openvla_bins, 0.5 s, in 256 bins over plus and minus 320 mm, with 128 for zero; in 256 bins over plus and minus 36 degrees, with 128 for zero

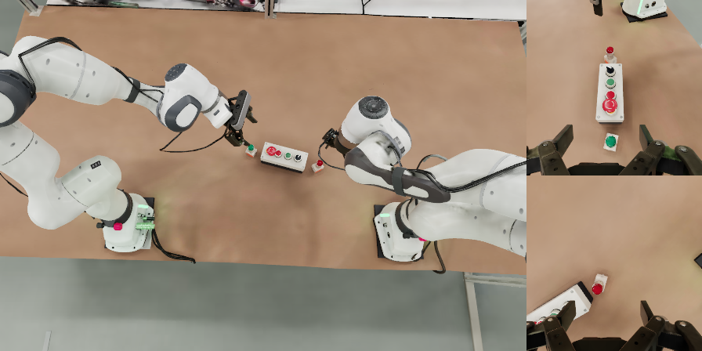R 260 -69 1054, 0 28 96, 69 69 -20, 87. L -41 -148 1062, 56 38 74, -27 92 -28, 87. Camera 1180, 1 -28 -96

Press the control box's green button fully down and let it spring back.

128 128 128 128 128 128 254 128 128 128 129 128 128 254
